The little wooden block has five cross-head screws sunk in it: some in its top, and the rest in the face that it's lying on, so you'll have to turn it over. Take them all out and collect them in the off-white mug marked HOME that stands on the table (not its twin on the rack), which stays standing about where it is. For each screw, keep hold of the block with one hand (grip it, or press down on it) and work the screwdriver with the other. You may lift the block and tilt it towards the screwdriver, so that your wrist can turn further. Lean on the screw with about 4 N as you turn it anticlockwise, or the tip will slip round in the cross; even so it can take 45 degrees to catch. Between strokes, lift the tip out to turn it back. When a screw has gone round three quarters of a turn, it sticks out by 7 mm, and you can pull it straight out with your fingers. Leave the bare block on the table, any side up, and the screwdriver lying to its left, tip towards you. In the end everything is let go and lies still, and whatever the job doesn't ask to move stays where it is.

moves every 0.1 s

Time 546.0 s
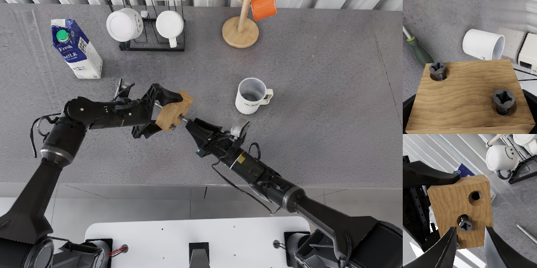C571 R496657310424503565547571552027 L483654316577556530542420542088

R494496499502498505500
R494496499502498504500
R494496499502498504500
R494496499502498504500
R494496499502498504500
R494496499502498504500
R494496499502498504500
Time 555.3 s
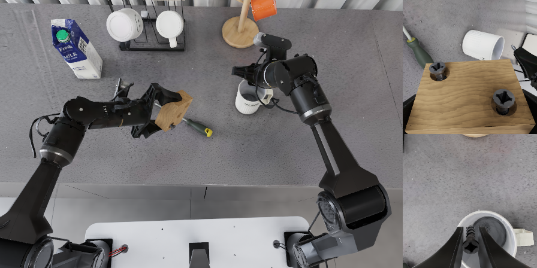C571 R538660345484587547598520497014 L483654317577556531542420543088

R508505487492500498500
R505505488493500498500
R504505489494500498500
R504505489494500498500
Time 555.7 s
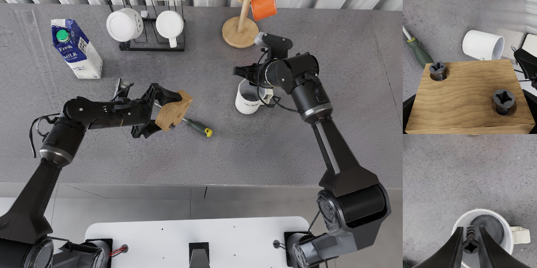C571 R538660345484587546598520497014 L483654317577556531542420543088

R504506489494500498500
R504506489494500498500
R504506489494500498500
R504505489494500498500
R504506489494500498500
R504505491495500499500
R503503493496500499500
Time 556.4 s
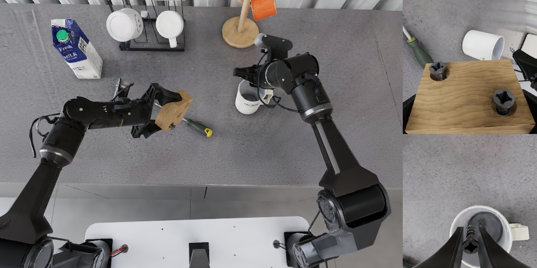C571 R538660344484588545598519497014 L483654317577556531542420543088

R503503493496501499500
R503504493496501499500
R503504493496501499500
R503504493496501499500
R503504493496501499500
R503504493496501499500
R503504493496501499500
R503503494497501499500
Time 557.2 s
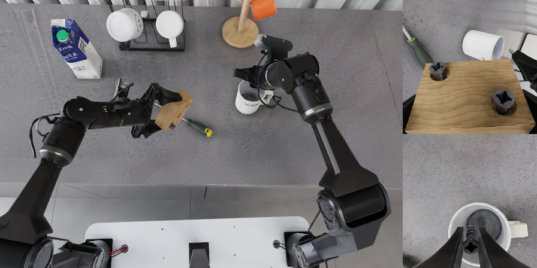C571 R539660343485589543598518496014 L483654317577556531542420543088

R502502496
R501501497
R501501498
R501501498
R501501497
R501501498
R501501498
R501501498
R501501498
R501501498
R501501498
R501501498
R500501498
R500506499498500500500
R500511501
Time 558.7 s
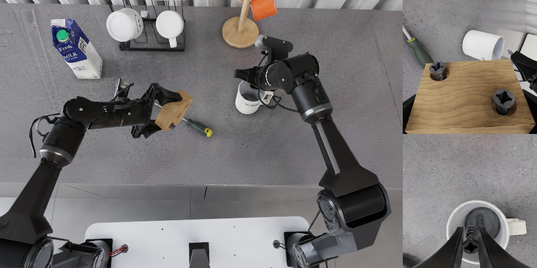C571 R539661343486590542598518495014 L483654317577556531542420543088

R499525504495500499500
R498537507494500499500
R498540509495500499500
R498537509497500500500
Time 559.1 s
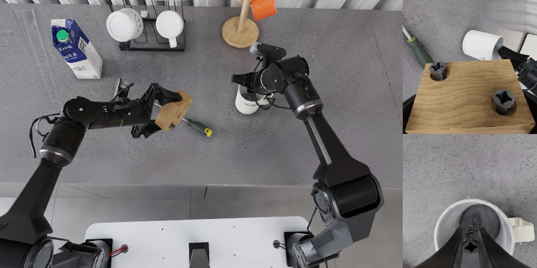C571 R539672344488593536599515494014 L483654317577556531542420543088

R498526508
R498518507
R499511505
R499508504
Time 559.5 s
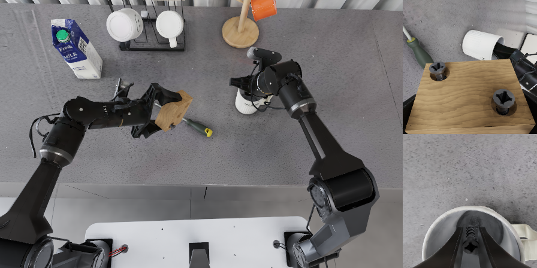C571 R539677345488593535599515494014 L483654317577556531542420543088

R499505503500500501514
R500503502500500501506
hold
hold
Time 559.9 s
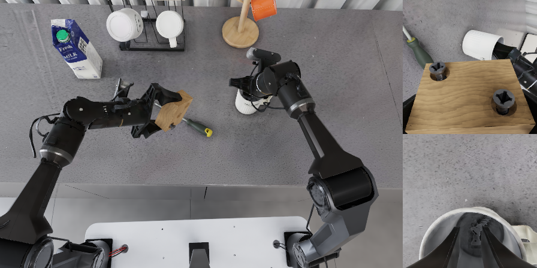C571 R539679345488593535599515494020 L483654317577556531542420543088

hold
hold
hold
hold
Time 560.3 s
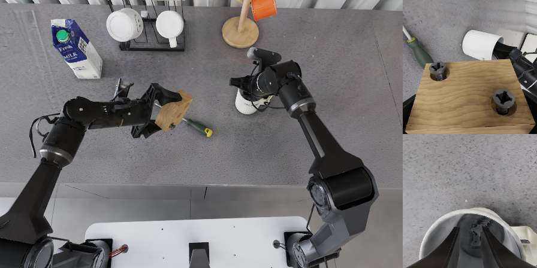C571 R539678346487593535598516493020 L483654317577556531542420543088

hold
hold
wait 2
R500493498
R500485496501500500500
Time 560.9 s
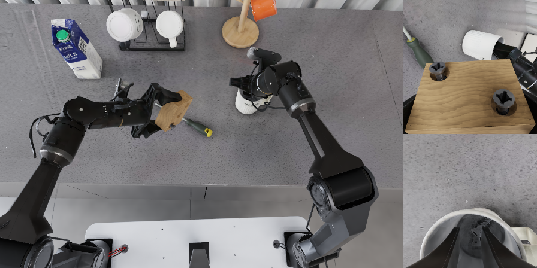C571 R538678346487593535599516494020 L483654317577556531542420543088

R493468492505499502500
R487451488510498504500
R466456489518497509500
R447471491524496513500
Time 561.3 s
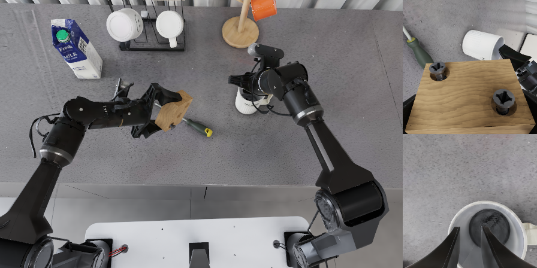C571 R534668343482587546598521499020 L483654317577556531542420543088

R437489490525495517506
R436497489525494519506
R441494483525494521507
R444489477526493524500
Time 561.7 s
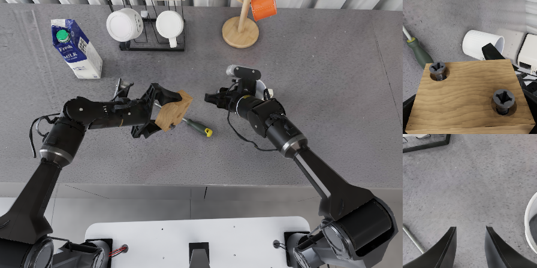C571 R515671336464570562592537512028 L483654317577556531542420543088

R450484468525493526500
R454480462524492527500
R462476454523491529500
R467473448522490530500
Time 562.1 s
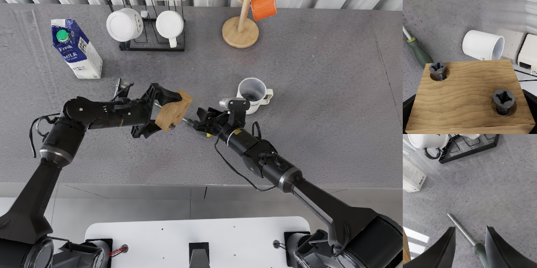C571 R503670322444544570578556528029 L483654317577556531542420543088

R475470442521488531500
R481468438520487531500
R480467452517488529500
R475467466515489526500
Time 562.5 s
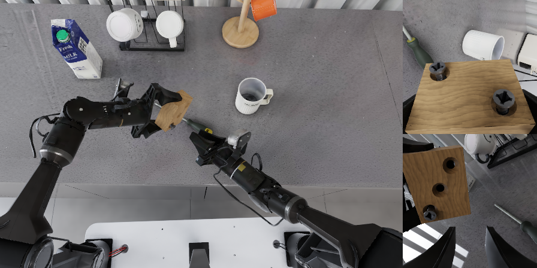C571 R498665304428514568556569546029 L483654317577556531542420543088

R475472486511493519500
R476482498507495512500
R482490504504497507500
R486490506503498506500
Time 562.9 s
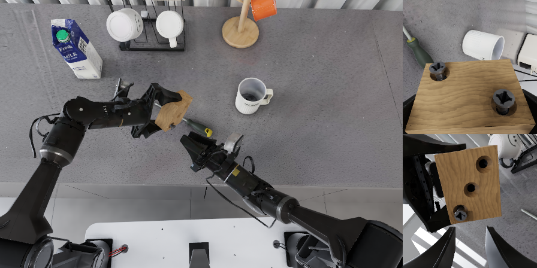C571 R493662302424504565547572552029 L483654317577556531542420543088

R489489503503498506500
R491489501503498505500
R492489501504498505500
R492490500504498504500
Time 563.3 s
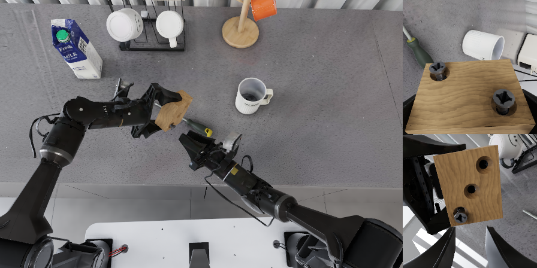C571 R492662303424503565546572551029 L483654317577556531542420543088

R492490500504498504500
R493489500504499504500
R493489500504499504500
R493490501504499504500
R493490501504499504500
R493490501504499504500
R493489501504499504500
R493489501504499504500
R493489501504498504500
R493490501504498504500
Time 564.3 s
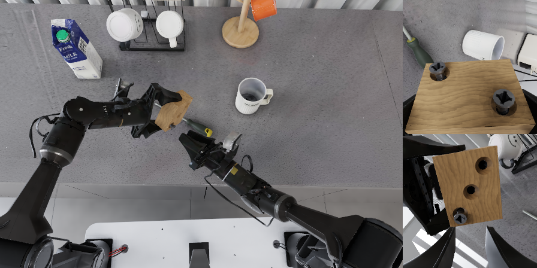C571 R492661303424503565546572551029 L483654317577556531542420543088

R493490500504498504500
R493490500504498504500
R493490500504499504500
R492489501504499505500
R491489502504499505500
R489489504505500505500
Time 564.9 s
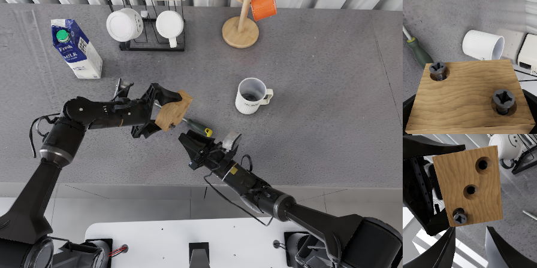C571 R492662303424503565546572551029 L483654317577556531542420543088

R488489505505500505500
R488488505505500505500
R489488504505500505500
R490488503505500505500
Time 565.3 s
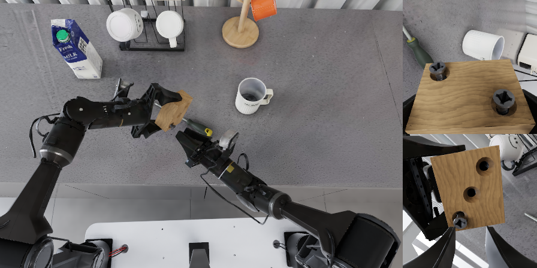C571 R490662305425502566546573551029 L483654317577556531542420543088

R491489502506500505500
R491489502505499505500
R492488502505499505500
R492488501505499504500
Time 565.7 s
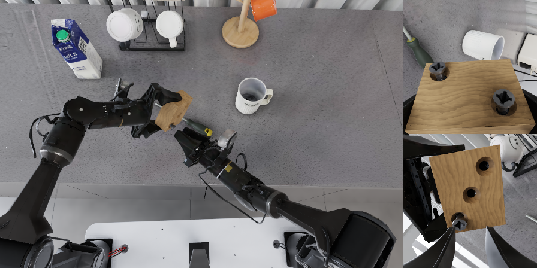C571 R489662305425501566546573551029 L483654317577556531542420543088

R493488500505499504500
R493488500505499504500
R494488500505499504500
R494489500505499504500
R494489500505499504500
R494489500504499504500
R494489500504499504500
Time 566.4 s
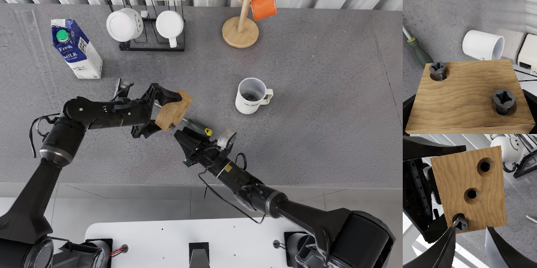C571 R489661305425500567546573551029 L483654317577556531542420543088

R493489500504499504500
R494489500504499504500
R494489500504499504500
R494489500504499504500
R494489500504499504500
R493489500505499504500
R493489500505499504500
R495491500504499503500
R496493500504500503500
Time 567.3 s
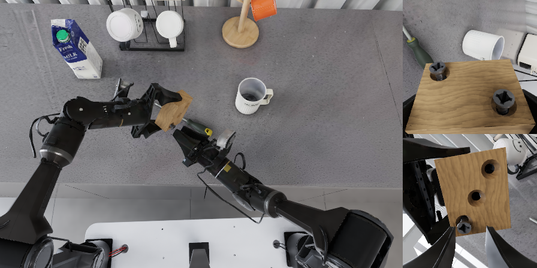C571 R488661306425498566545572552029 L483654317577556531542420543088

R496493500503500503500
R496493500503500503500
R497493499503500503500
R497493499504499503500
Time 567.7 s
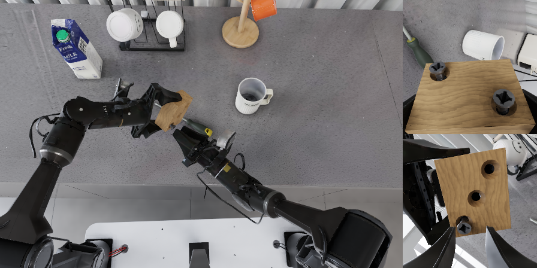C571 R488660306426497567544573552029 L483654317577556531542420543088

R497493500504499503500
R497495499503499502500
R496495498503499502500
R496495498503499502500
R496495499503499502500
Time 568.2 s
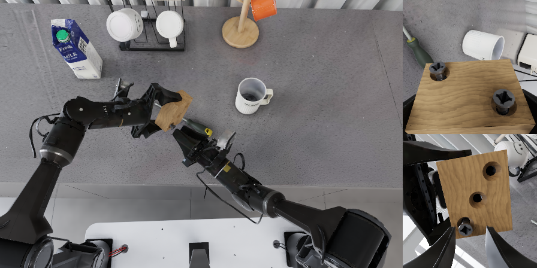C571 R488660306426496567544573553029 L483654317577556531542420543088

R497495499503499502500
R497495499503499501500
R497495499503499502500
R496495499503499502500
R496495498503499502500
R497495498503499501500
R497494499503499501500
R497495499503499502500
R497495499502499502500
R497495499502499502500
R492492502503499502500
R486489506504499503500
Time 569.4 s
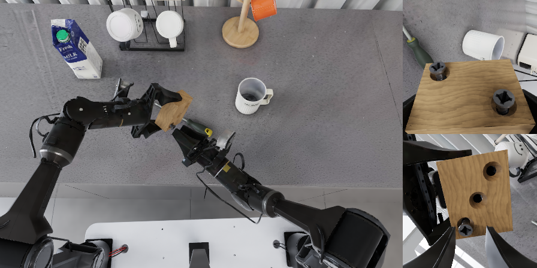C571 R488660306426496567544572553029 L483654317577556531542420543088

R483488509504499503500
R483489511504499503500
R486491508503499502500
R489493505502499502500
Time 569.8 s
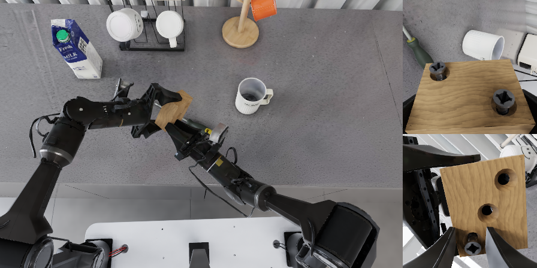C571 R483658309426493567542572555029 L483654317577556531542420543088

R492494502502499501495
R494495500502499501495
R495495500502499501492
R495494500502499501492
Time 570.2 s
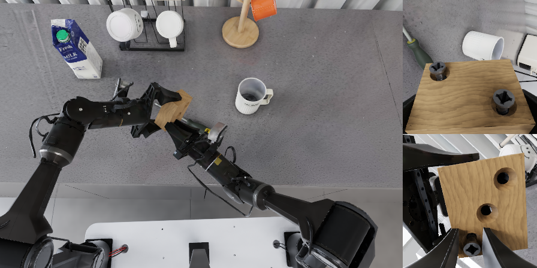C571 R483658310426493567543573554021 L482654317577556531542420543088

R495493499502499502492
R495493499503499502492
R496492499503499502493
R496492499503499502494
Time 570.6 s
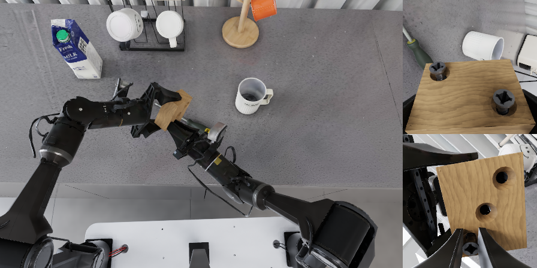C571 R483658310426494567543573554014 L482654317577556531542420543088

R496492499503499502495
R496492499503499502495
R496492499503499502506
R496493499503499502500
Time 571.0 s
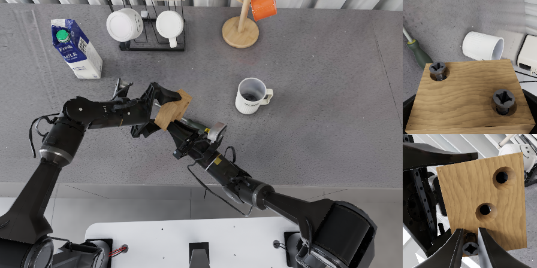C571 R483658310426494567543572554014 L482654317576556531542420543088

R497493499503499502500
R497493499
R497493499
R497493499
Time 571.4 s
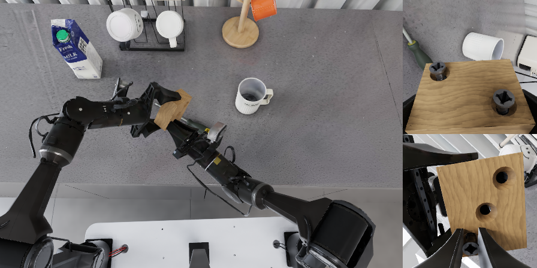C571 R483658310426493567543572554014 L482654317576556532542420542088

R497493498
R498493498
R498493498
R498493498
R498493498
R498493498
R498493498
R499494497
R501494496
R504495493
R506497491
R510498487
R513498484
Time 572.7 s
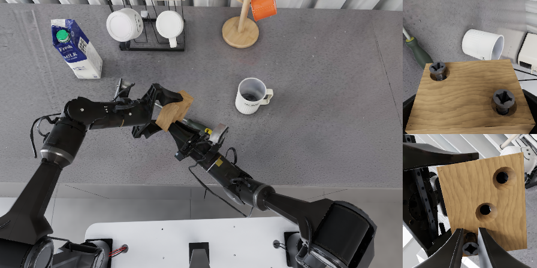C571 R484658309426492567542572555014 L484653316577556530542420542088

R515500482 L497500503
R517501481 L494500506
R518502482500500500500 L493500508501497500490
R519503483 L490500512502495501490
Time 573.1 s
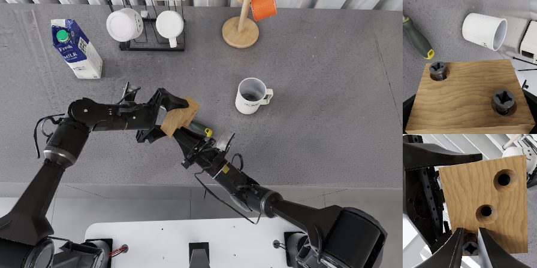C571 R488657304426490566541572557014 L487653312580556523543420543088

R517505485 L487501516503494502490
R516506487 L484501520504492502490
R513506491 L481501524506491502490
R511506494 L480501526506490503490
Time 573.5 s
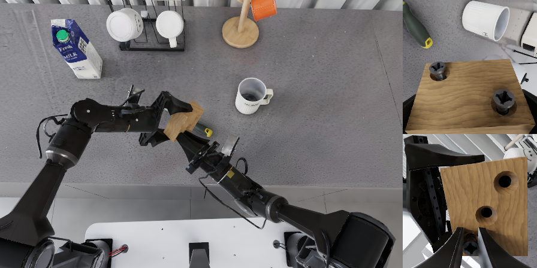C571 R490657302425489566540571557014 L489653309581555519543421544088

R510507495 L478502527507490503490
R509508496 L478502528507490504490
R509508496 L478502528507490504490
R509507496 L478502528507489504490
R509507496 L478502528507490504490
R509507496 L478502528507490504490
R509508496 L478502528507490504490
R509508496 L478502528507490504490
R509508496 L478502528507490504490
R509508496 L478502528507490504490
R509508496 L478502528507490504490
R509508496495502496500 L478502528507490504490
R509508496493503494500 L478502528507490504490
